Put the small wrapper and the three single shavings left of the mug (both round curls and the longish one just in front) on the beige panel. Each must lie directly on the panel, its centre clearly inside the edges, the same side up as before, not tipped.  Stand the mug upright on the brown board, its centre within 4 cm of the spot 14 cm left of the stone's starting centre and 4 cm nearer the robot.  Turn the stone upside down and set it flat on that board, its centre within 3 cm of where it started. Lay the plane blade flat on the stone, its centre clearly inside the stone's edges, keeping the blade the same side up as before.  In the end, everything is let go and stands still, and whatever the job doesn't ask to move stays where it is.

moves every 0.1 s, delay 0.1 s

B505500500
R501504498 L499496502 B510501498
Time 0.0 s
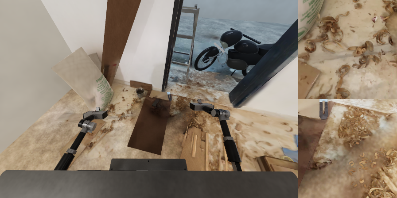C551 R607691390503566575600498498082e611653245 L395702376499567574600500501082e390655232 E500550

R501504497 L498496502 B515501497
R501502498 L499498502 B518502497
R501502499 L499498502 B519502496
R500502499 L499497502 B519503496
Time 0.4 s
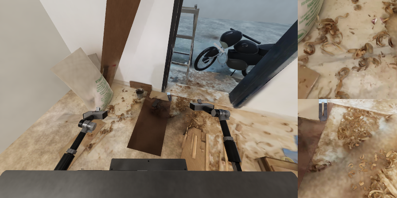C551 R607688394502566575600498499082e613650249 L395699378498567574600500502082e392652233 E500550

R500503498 L499497501 B519503496
R501503498 L499498501 B520503496
R501502499 L499498502 B520503496
R500502499 L499498502 B520503496
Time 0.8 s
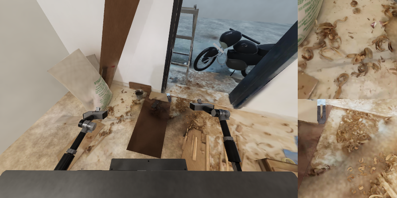C550 R606687395503566575600498498082e611649250 L394698380499567574600500501082e389651235 E500550

R500503498 L499498501 B520503496
R501502499 L499497502 B519503496
R501502499 L499497502 B519503496
R500502498 L499497501 B519503496
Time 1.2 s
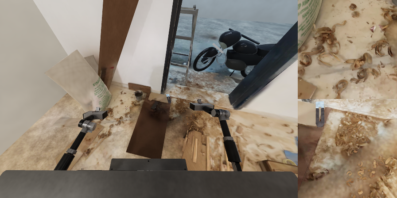C551 R610686391503566575600498498082e614648246 L398697376499567574600500501082e393650231 E500550

R500502498 L499498501 B519503496
R501502499 L499498502 B519503496
R501503499 L499498502 B519503496
R500503499 L499497501 B519503496
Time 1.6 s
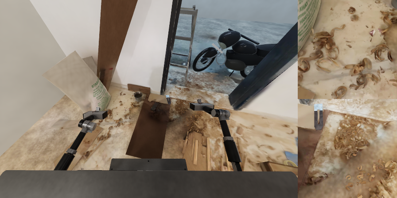C551 R606690392502566575600498498082e611652247 L394700377499567574600500501082e390654232 E500550

R500502498 L499497501 B519503496
R501502498 L499498502 B520504496
R501503499 L499498502 B520504496
R501502499 L499497502 B520504496
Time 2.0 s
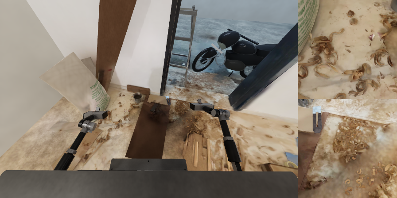C550 R614688395503566575600498498082e617650250 L401698382499567574600501500082e396652237 E500550

R500502498 L499498501 B519503497
R500502498 L499498501 B519503496
R501503499 L499498501 B519503496
R501502499 L499497502 B519503496
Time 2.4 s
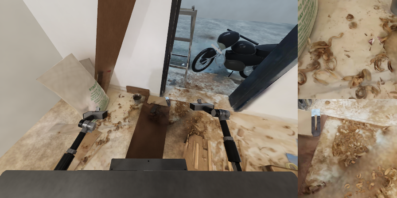C551 R605689389503566575600498498082e609651244 L393700375499567574600501501082e388653230 E500550

R500502498 L499497502 B519503496
R500503498 B519503496
R501503499 B519503496
R501502499 B519503496
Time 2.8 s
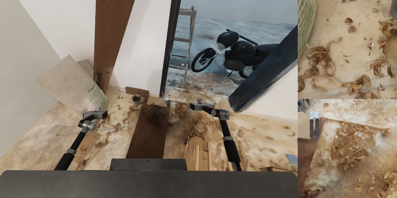C551 R608691391503566575600498498082e611653246 L395702377499567574600501501082e390655232 E500550

R501502499 B519503496
R500502498 B520503496
R500502498 B520503496
R500502499 B520503496
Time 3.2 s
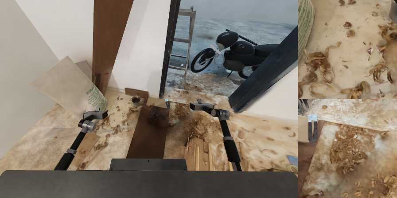C550 R605687389502566575600498498082e610649244 L393697374499567574600500501082e388651229 E500550

R501503499 B519503496
R501503498 B519503496
B519504496
B519504496
